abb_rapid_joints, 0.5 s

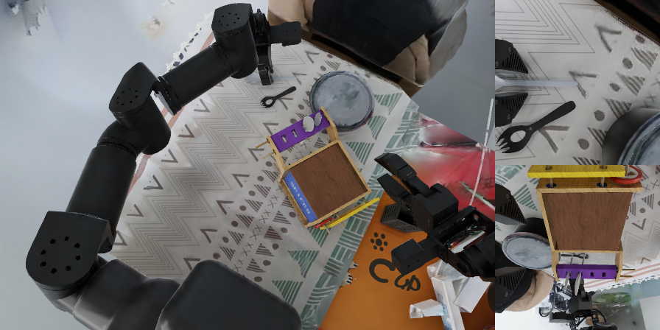R joints -88 -83 93 -118 6 -23 35, 452 -152 239, 40 65 -65, 34 55 76, 56. L joints -69 23 -65 -49 -2 50 -68, 616 205 21, 11 -19 -98, -87 -49 0, 25. Camera 164 18 1035, 19 11 -98, 49 -87 0
T_ROB_R: MoveAbsJ [-88.0,-83.1,93.4,-118.2,5.9,-22.5,35.2], vmax, fine, tool0;
T_ROB_R: g_MoveTo 55.9;
T_ROB_L: MoveAbsJ [-69.3,23.0,-64.6,-49.4,-1.6,49.6,-67.9], vmax, fine, tool0;
T_ROB_L: g_MoveTo 24.6;

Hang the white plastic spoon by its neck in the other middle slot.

T_ROB_R: g_MoveTo 56.5;
T_ROB_L: MoveAbsJ [-69.0,22.4,-64.5,-48.0,-1.5,48.7,-67.4], vmax, fine, tool0;
